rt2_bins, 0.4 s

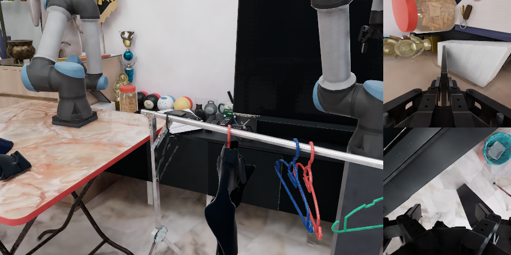R 330 -598 1052, -2 1 -100, -65 -76 0, 85. L 494 851 761, 73 16 -66, -68 5 -74, 10. Camera -1228 -404 1229, 89 32 -33, 34 -94 0

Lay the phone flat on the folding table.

0 128 128 128 128 128 128 0 119 125 136 128 128 128 254
